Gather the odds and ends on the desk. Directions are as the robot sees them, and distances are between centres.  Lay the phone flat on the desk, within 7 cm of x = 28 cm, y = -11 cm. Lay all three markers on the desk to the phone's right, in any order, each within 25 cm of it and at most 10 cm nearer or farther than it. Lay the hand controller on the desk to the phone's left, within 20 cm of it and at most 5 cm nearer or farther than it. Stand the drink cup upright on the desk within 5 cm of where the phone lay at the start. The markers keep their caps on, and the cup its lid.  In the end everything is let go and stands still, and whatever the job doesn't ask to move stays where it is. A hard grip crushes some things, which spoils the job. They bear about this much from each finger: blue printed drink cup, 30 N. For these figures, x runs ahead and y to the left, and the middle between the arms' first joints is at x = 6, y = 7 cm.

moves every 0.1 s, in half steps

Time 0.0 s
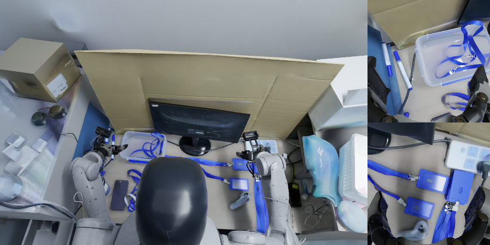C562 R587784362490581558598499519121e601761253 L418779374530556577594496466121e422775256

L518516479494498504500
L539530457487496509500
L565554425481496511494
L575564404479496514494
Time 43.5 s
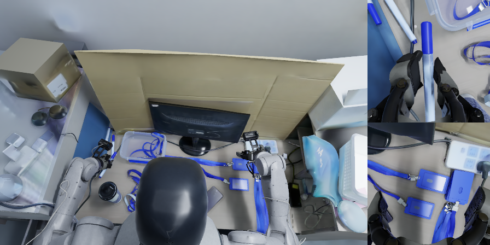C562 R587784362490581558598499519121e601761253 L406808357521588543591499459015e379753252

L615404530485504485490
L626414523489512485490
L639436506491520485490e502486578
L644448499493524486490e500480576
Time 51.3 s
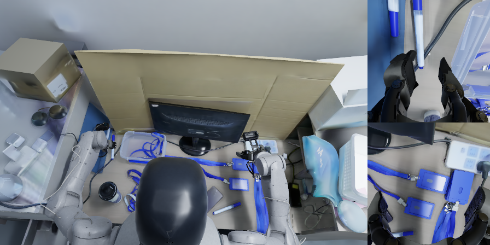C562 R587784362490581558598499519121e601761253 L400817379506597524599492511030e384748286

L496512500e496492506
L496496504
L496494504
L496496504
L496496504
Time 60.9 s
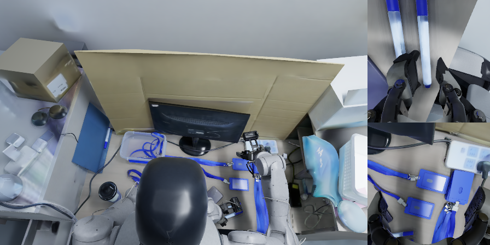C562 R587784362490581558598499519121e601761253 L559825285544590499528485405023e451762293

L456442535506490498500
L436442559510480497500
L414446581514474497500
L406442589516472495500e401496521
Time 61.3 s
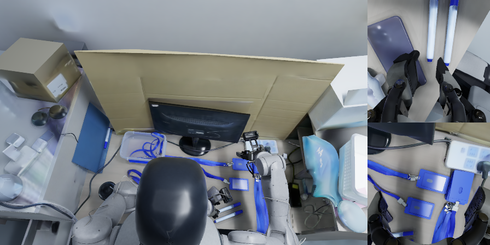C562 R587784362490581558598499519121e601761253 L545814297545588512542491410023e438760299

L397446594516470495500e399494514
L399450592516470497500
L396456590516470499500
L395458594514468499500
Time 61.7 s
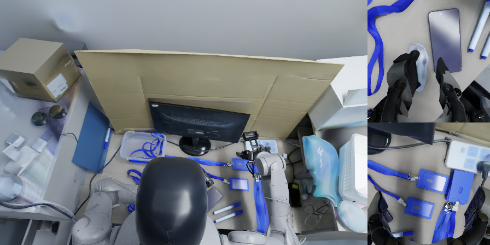C562 R587784362490581558598499519121e601761253 L524805315542585531561499420023e419758301

L389466593512468499500e410488483
L389470595512468499500e416492472
L386480587510466501500
L384482587508464501500
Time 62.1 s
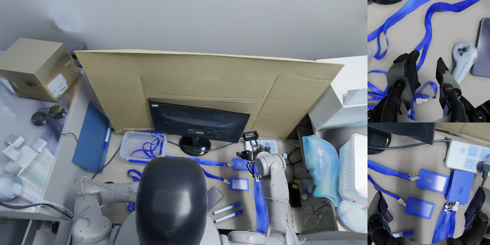C562 R587784362490581558598499519121e601761253 L505800331534582546576505435023e405755298

L382484585508466501500
L382486587508466501500e442496454
L382492585506464502500e452502449
L380498581504464502500
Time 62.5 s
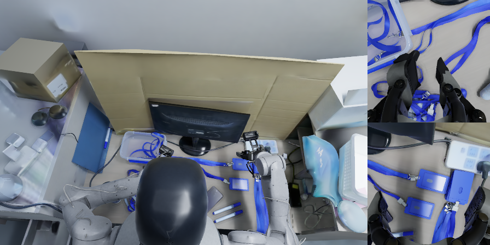C562 R587784362490581558598499519121e601761253 L482797348521580557589508455023e393753290

L378498583504464502500
L376498585504464504500e474498468
L374500584504466504500e484506469
L373506578500466504500
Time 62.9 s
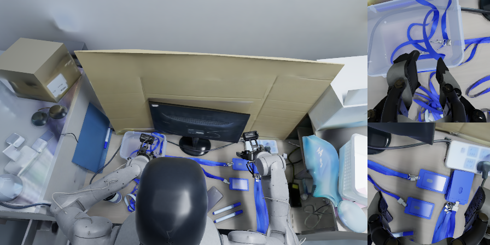C562 R587784362490581558598499519121e601761253 L455797367503578562597511480023e387752284

L369506576498468506500
L369504574499470508500
L365506570497472510500e498500498
L365510566493476511500e504502504
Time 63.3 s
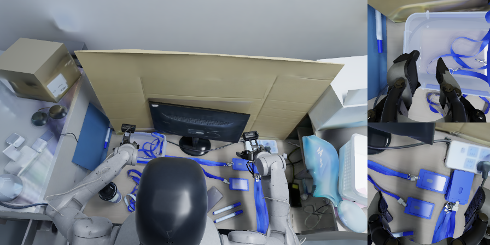C562 R587784362490581558598499519121e601761253 L428799381486579560598518499023e384750284

L363526548485482511500
L360532536479488516500
L364540532479492516500
L372550532481494513500
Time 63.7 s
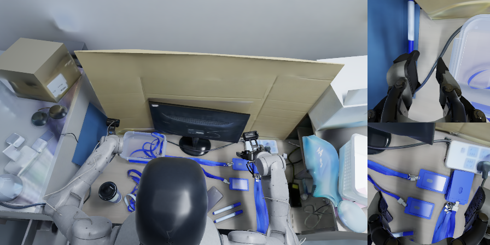C562 R587784362490581558598499519121e601761253 L402807388475584547596528502023e384748287

L408554525489498509500
L447552520
L483532511
L496510504
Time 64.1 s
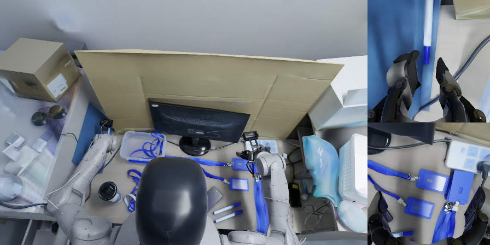C562 R587784362490581558598499519121e601761253 L391815391472585544595531502023e386748289

L504498504
L504498504
L504498502
L504498502
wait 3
L488526501503508490500
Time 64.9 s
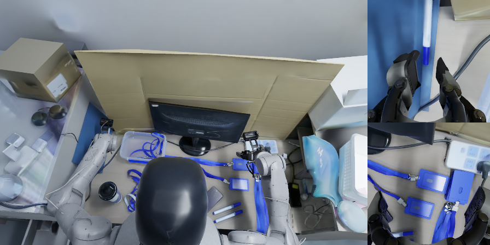C562 R587784362490581558598499519121e601761253 L392816392474585545596529500023e386748288

L476550502505516482500
L462566495501508486500
L470564502499502492500
L488552507
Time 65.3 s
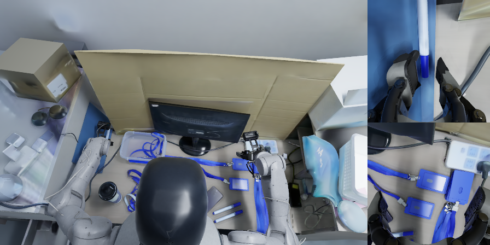C562 R587784362490581558598499519121e601761253 L388827393485586548598520494023e386750287

L492538507
L495524508
L496520504
L506512502
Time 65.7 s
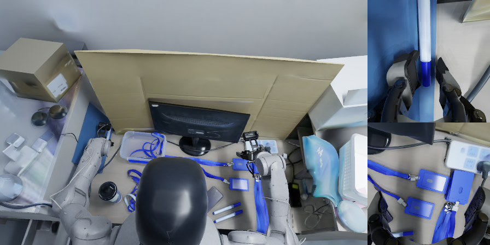C562 R587784362490581558598499519121e601761253 L387832394485586548598520495023e389751289

L516506499
L522500498
L526500496
L520484493
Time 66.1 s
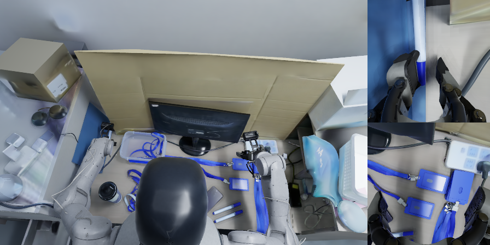C562 R587784362490581558598499519121e601761253 L392831394486586548598519495023e389751289

L511470491
L493452484500500502508
L480446477500500502508
L481468481500500502506
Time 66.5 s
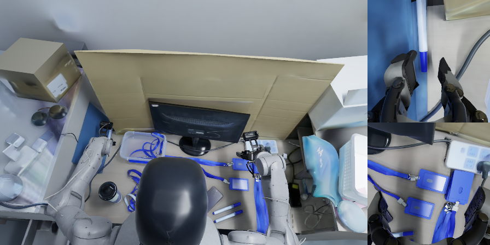C562 R587784362490581558598499519121e601761253 L392822392485586549598520494029e385749286

L489490493
L496504494
L496502496
L496502496
L496502496
L496502496
hold
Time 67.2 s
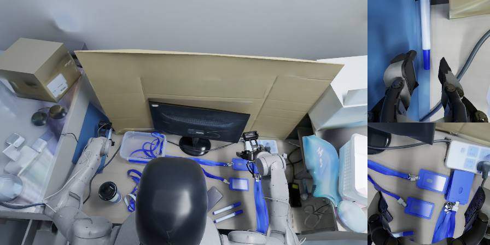C562 R587784362490581558598499519121e601761253 L391821391485586549598520494030e384749285

hold
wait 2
L488518505504502494491
L479536508507506489491
L479548508506504494491
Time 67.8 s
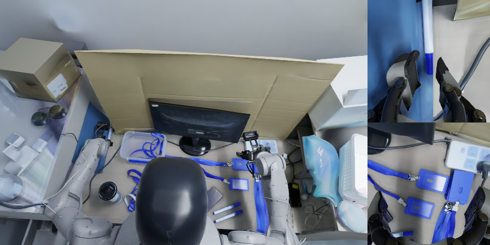C562 R587784362490581558598499519121e601761253 L388826392490585552598517492022e384749284

L491546509502502496500
L503536510
L503524512
L505518510
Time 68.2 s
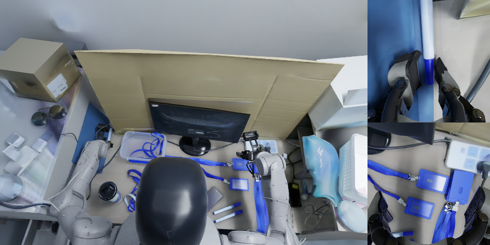C562 R587784362490581558598499519121e601761253 L388832393491585552599515492019e387751286

L503514508
L500508506502500500481
L500504504500500500481
L502504500500500500487
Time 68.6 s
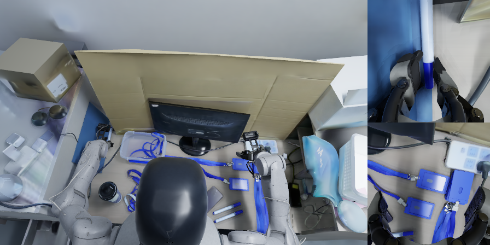C562 R587784362490581558598499519121e601761253 L388833395491585553599515492014e388752287

L502504498500500500487
L502504498500500500488
L502504498
L502504498
L502504498
L502504498
L502504498
L502504498
L502504498
L502504498
L502504498
L502504498
L502504498
L502504498
L502504498
L502492494498498502490
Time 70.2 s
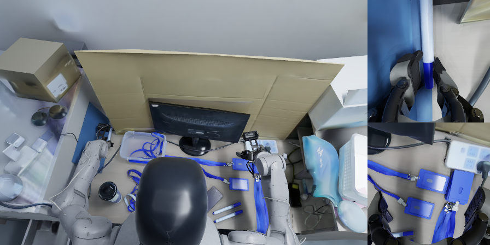C562 R587784362490581558598499519121e601761253 L388833395491585553599515492014e388752287

L503482490496494504490
L503468490496490506490
L503456492497490508490
L505444488495486512490
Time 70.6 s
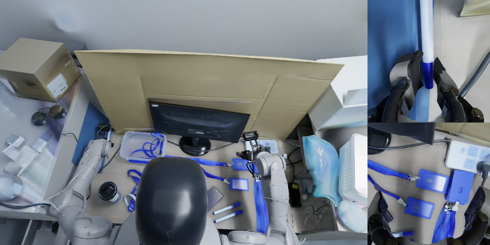C562 R587784362490581558598499519121e601761253 L388828391482586547598521500014e387751286

L505434484493482515490
L509434489495484512490
L506438496497488510490
L504462500498494506490
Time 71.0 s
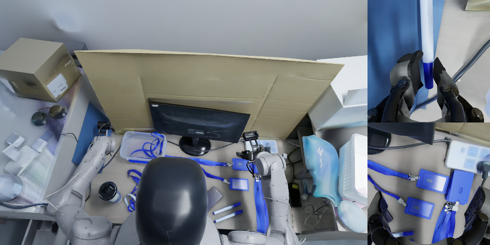C562 R587784362490581558598499519121e601761253 L389819387471587540596528508014e385749287

L500480506
L498492506
L498492506
L498492506
L498492506
L498494504
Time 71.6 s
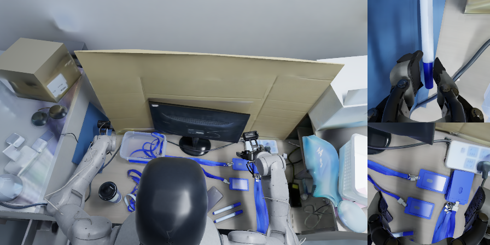C562 R587784362490581558598499519121e601761253 L389817388470586540595529509014e385748288

L498496502
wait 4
L525488484502500496490
L550478470502502494490
L582472446499508490490
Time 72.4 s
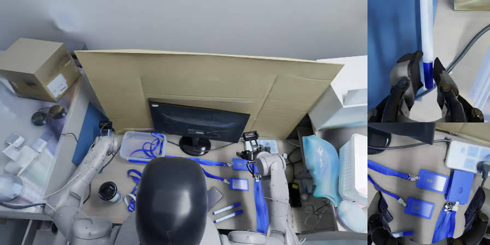C562 R587784362490581558598499519121e601761253 L396813384472587542596526509014e383748285

L601466432499510486490
L615462425501512486490
L619462425501514486490
L621466425499518486490
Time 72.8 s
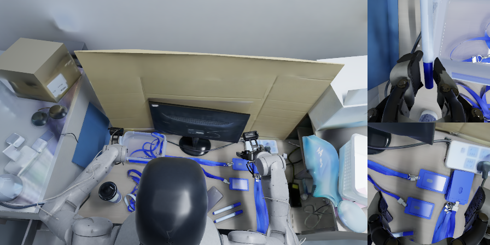C562 R587784362490581558598499519121e601761253 L415806372483588544598518503014e380747280

L621468425499520486490
L623470427499522486490
L625470429499524486490
L627474430497528486490
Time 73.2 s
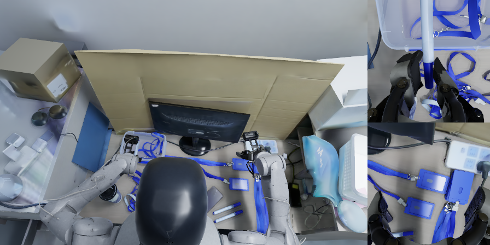C562 R587784362490581558598499519121e601761253 L442798356499589545599507487014e381749279

L629474434497532486490
L630476440497536486490
L630480440497538486490
L626486444497542488490
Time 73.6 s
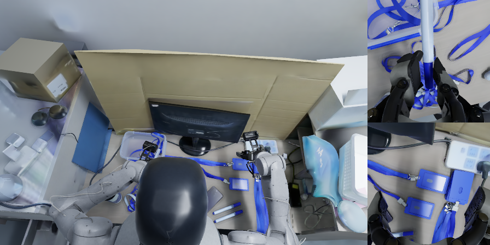C562 R587784362490581558598499519121e601761253 L467794344518590541593498462014e387753283

L627488448495544488490e537508543
L625492453495546490490e542502553
L621496459497548492490
L623502455495546492490
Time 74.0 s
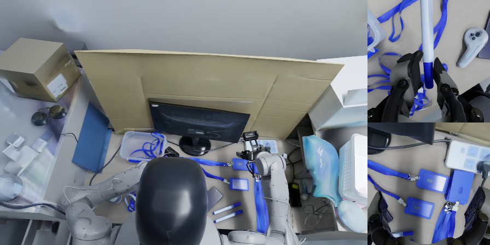C562 R587784362490581558598499519121e601761253 L491793335535589529575491435014e397755292

L625504455495544492490
L629510454498542494490e578498556
L631514454498540496490e585492558
L629522454500538498490
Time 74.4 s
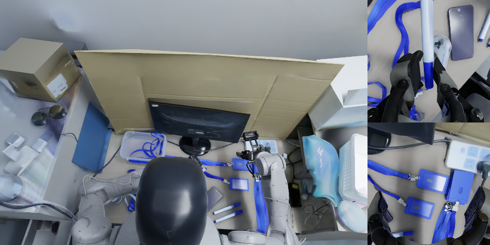C562 R587784362490581558598499519121e601761253 L517795326545588515553488416014e413756301

L633526452502534498490
L633538452504526500490
L633542452508522499490
L629552450510518499490e612500496
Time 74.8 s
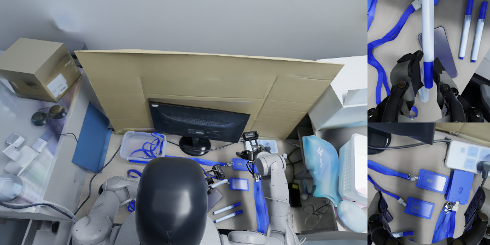C562 R587784362490581558598499519121e601761253 L540801319548587511539490408013e432758303

L627556452510514499490
L617564455510512501490
L613568455510512501490
L578572464506508502490
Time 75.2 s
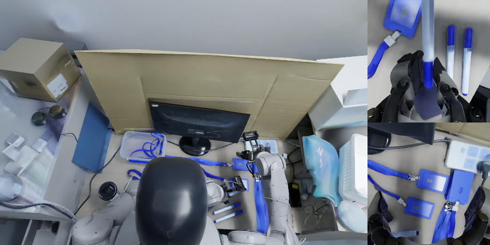C562 R587784362490581558598499519121e601761253 L566814310550586514530498405013e454757298

L546568475504504500490
L517568489
L505564490
L499554492
